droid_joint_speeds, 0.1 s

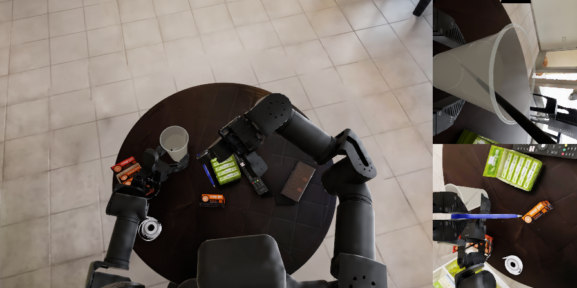R joints -78 -25 61 -83 41 -76 60, 450 52 261, 19 47 -86, -70 68 22, 8. L joints -14 26 -16 -85 17 23 -25, 593 155 33, 72 -51 -47, -57 -82 0, 83. Camera 32 24 1210, 44 -2 -90, -9 -100 -2

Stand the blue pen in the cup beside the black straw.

[-0.08, 0.32, -0.33, 0.03, 2.54, -0.11, -2.53, 1.00, 0.00, 0.00, 0.00, 0.00, 0.00, 0.00, 0.00, 0.38]
